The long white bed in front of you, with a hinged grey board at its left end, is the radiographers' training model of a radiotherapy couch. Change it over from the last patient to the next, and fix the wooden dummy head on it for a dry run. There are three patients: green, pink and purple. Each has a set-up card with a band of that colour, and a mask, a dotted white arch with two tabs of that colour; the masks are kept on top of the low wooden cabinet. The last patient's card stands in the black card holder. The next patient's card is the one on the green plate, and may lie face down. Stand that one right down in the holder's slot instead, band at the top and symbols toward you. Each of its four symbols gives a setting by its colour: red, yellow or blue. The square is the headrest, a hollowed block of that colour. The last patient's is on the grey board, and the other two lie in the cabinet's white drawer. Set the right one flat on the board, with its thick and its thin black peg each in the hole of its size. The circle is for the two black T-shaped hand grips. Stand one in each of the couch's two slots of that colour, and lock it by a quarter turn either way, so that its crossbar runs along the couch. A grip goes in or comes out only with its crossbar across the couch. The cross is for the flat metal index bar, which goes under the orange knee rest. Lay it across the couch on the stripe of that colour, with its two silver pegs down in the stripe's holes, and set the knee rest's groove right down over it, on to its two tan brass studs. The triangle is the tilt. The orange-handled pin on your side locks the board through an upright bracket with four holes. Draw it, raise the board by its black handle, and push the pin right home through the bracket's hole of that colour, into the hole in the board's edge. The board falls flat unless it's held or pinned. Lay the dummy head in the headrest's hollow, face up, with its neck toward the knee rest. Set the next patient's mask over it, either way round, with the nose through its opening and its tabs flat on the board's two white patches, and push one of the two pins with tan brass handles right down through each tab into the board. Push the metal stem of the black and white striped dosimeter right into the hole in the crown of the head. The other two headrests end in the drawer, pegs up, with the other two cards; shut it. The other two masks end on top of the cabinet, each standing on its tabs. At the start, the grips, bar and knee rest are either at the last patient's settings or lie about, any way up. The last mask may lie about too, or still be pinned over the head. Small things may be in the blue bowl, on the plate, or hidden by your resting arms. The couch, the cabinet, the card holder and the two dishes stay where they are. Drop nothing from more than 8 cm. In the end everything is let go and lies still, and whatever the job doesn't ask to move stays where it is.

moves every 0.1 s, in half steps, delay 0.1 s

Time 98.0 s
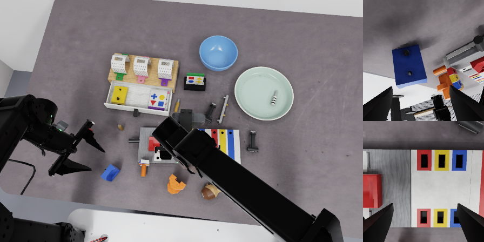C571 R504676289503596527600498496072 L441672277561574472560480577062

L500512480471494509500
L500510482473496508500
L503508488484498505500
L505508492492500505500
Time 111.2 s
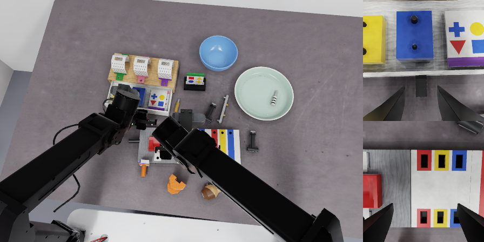C571 R504676289503596527600498496072 L462685318508586550599500483035

L509506551
L510494563
L507494562
L507496556
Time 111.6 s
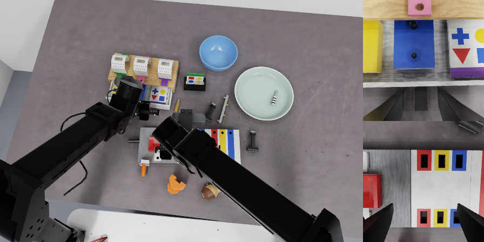C571 R504676289503596527600498496072 L464687328509586550599500484035

L506498546
L503498538
L502498522
L502498518
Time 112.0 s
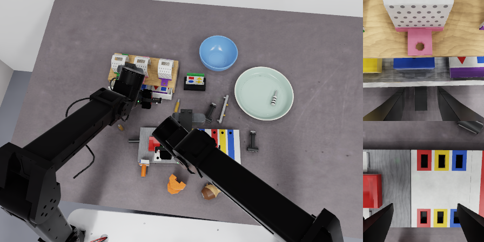C571 R504676289503596527600498496072 L465686336509586550599500484035

L502500518
L502500520
L502500518
L499500516
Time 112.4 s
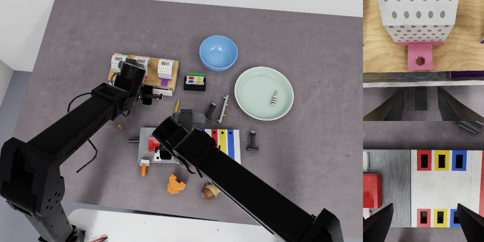C571 R504676289503596527600498496072 L465686339509586550599500484035

L499500516
L499500516
L501500512
L499500506
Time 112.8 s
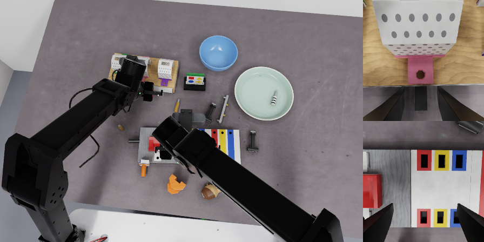C571 R504676289503596527600498496072 L466686342509586550599500483035

L498498504
L498498504
L498498504
L498498504
L498498504
L500498504
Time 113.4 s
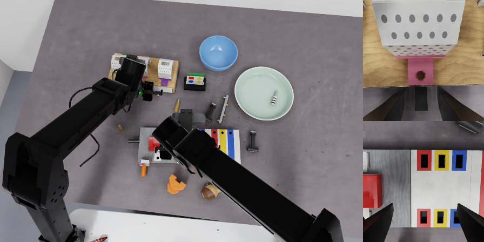C571 R504676289503596527600498496072 L466687342509587549599499483035

L500498504
L500498504
L500498504
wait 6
R530502493 L497474494
R559502485 L497452486
R565500484 L496440480
R563500486 L523452466
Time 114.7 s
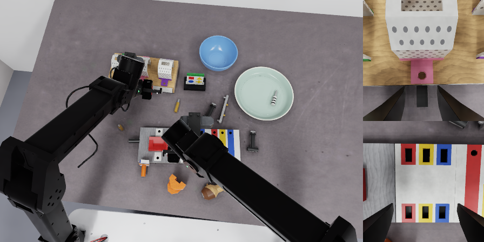C571 R511676287504596527600497496072 L466681342510585551599499484035

R563502484 L546476448492506503500
R561502483 L559486441490510503500
R561502483 L560488447490506501500
R563502482 L562492452492504501500
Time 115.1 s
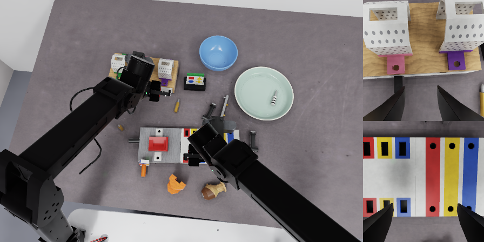C571 R525676284504596527600497495072 L474674337511585552598499480035

R561500485 L564500452492504503500
R561500485 L562506454492504503492
R563502482 L562510454492502505492
R563502482 L560510457492502505500
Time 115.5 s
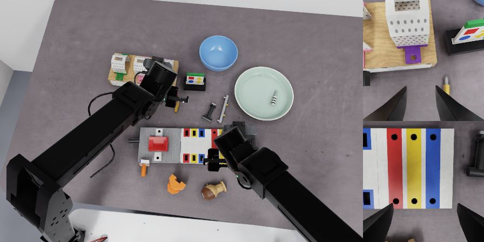C571 R538676280504596527600498496072 L488672331514585551597498477029

R563502482 L562510454492502505500
R563502482 L560512457492502505500
R561502483 L560512457494502505500
R561500483 L558516457494504505500
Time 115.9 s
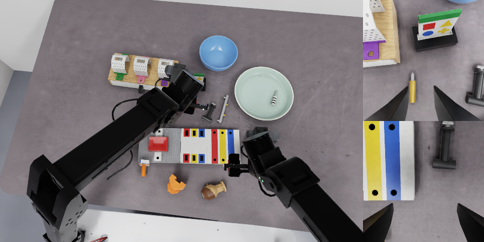C571 R551676277504596527600498495072 L502672326515585551597498474027

R561500483500496500500 L561516459492504505500
R561502483 L559516461492502505500
R533502487 L559518459493502507500
R507502493 L557520461495502507500
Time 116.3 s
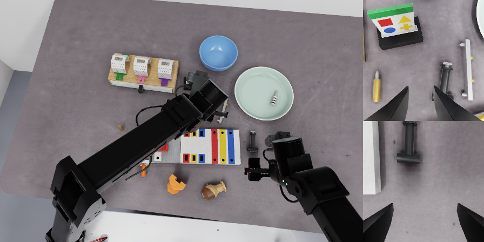C571 R565675274505596527600497494072 L518673321517585550596497471027

R496502496 L555522461495504507500
R496502496 L528520471495502507500
R496502496 L520524476495502508500
R496500498 L523526482495502508500
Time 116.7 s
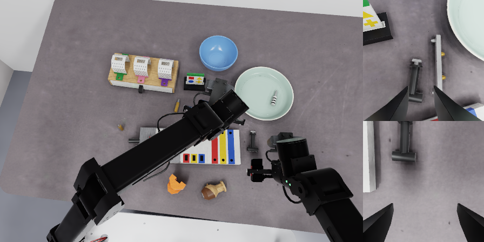C571 R565676274504596527600497496072 L527675318519585550595497469027

L526530478495504507500
L520528476493502507500
L514524481495502507500
L508522479495502507500
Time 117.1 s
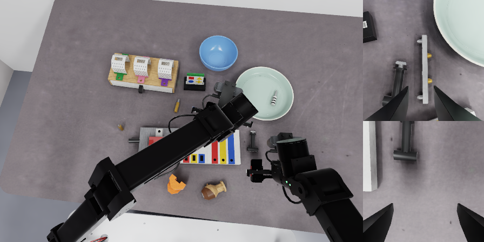C571 R564676274503596527600498496072 L533678317519585550595497468027

L502518482495502507500
L497518486495500507500
L493522489495500508500
L491528491495500508500
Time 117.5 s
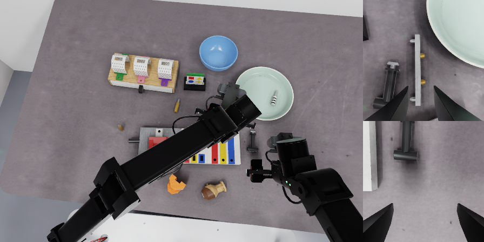C571 R564676274503596527600498496072 L535679317520585549594497467027

L489528493495500507500
L489522491495500507500
L489518491495500507500
L489514487495500507500
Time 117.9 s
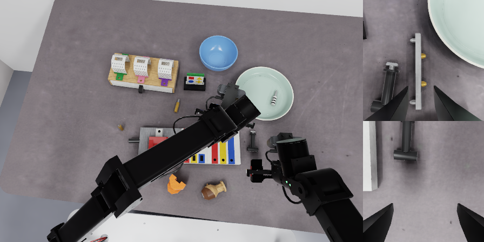C571 R564676274503596527600498496072 L535682317519585549595498468027

L491512487495500507500
L491512487495500507500
L489512487495500507500
L493510489
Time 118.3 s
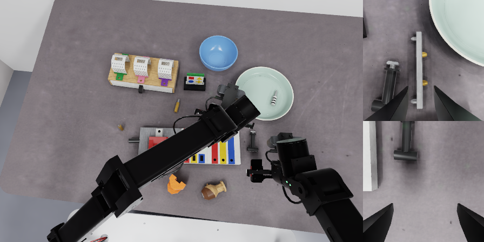C571 R564676274503596527600498496072 L534682317518586549595498468027

L495508490
L499504494
L500502496
hold
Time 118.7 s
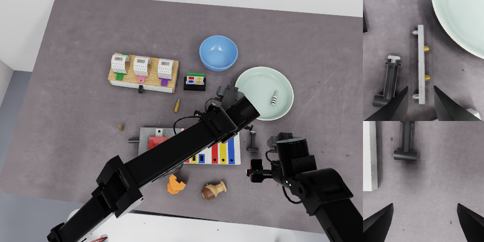C571 R564676274503596527600498496072 L533683316516587547595500467027

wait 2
L502510502
L502518504
L503522506
L500514504
L501512506
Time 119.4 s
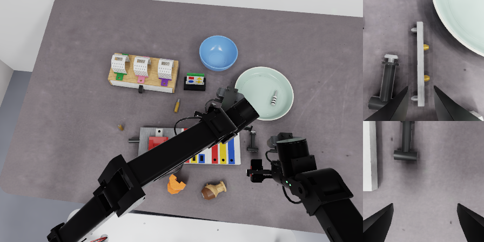C571 R564676274503596527600498496072 L534686316516587547595500467027

L501512508502500500500
L501516508
L499518508
L499514508
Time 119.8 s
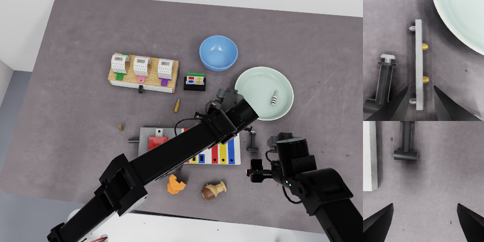C571 R564676274503596527600498496072 L534688316516587547595500467027

L499506508502498502473
L499502506502498502473
L497500506502498502488
L496500504502500502494
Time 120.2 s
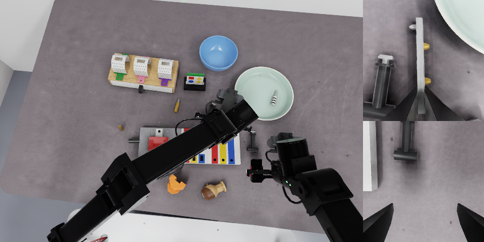C571 R564676274503596527600498496072 L534690317516587547595500468008

L496500504502500502494
L496500504502498500494
L498500504
hold
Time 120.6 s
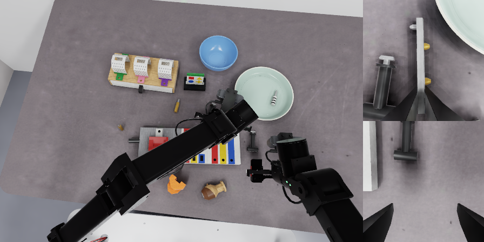C571 R564676274503596527600498496072 L534690317516586548595501468008

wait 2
L498484500
L498468500
L500456496497500484494
L501450490495498468494
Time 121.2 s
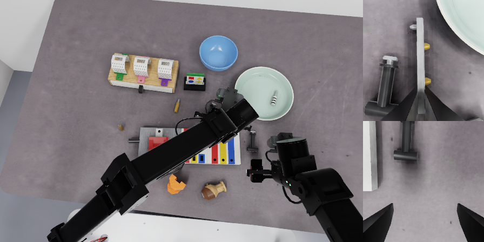C571 R564676274503596527600498496072 L533688317515587548595501468008

L504448482494498456494
L506446475496498452494
L507448467496500452494
L505448465496500452494
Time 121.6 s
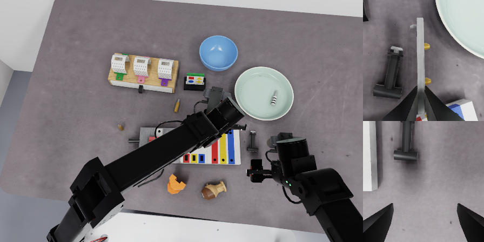C571 R564676274503596527600498496072 L531681313533583545593478471008

L503446464496500452494
L501444462494498452494
L500446460494498452494
L502448460496500452494
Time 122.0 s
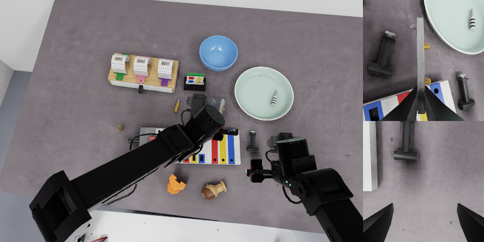C571 R564676274503596527600498496072 L529674305553573543585453475008

R483478510497500508500 L503452464496500454494
R464456521495502514500 L501452468496500458494
R462456521493504517500 L504456474497500466494
R461460515491504515460 L504458474499502468494
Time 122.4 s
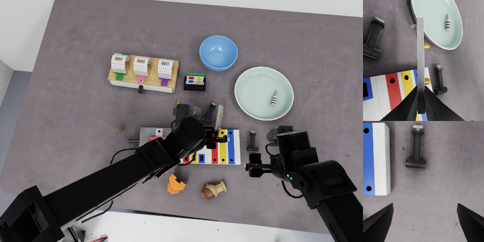C571 R560670277498596526600503496072 L527669298568560542572433479008

R457456518491504515460 L501460470499502466494
R456454520493504515475 L501460470497502466494
R455454518491504513494 L502458472497502466494
R453454518491504513500 L501458470499502464494
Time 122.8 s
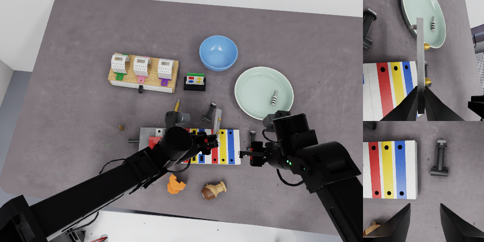C571 R551659283489597523599513494033 L524665293578547541558420483008

R455458518491504513500 L503460470499502466494
R456460520491504513500 L506460473499502466494
R452458520491502515500 L506462477499504464494
R452460520491502515500 L504466480499504466494
